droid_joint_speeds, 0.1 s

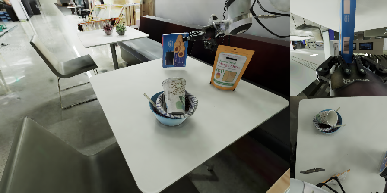R joints -46 69 29 -56 53 102 -114, 774 -168 194, 44 87 -20, -88 46 8, 39. Camera 121 441 422, 71 -37 -60, -48 -88 -4

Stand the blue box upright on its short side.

[0.03, 0.08, 0.00, 0.06, -0.03, 0.00, -0.05, 1.00]
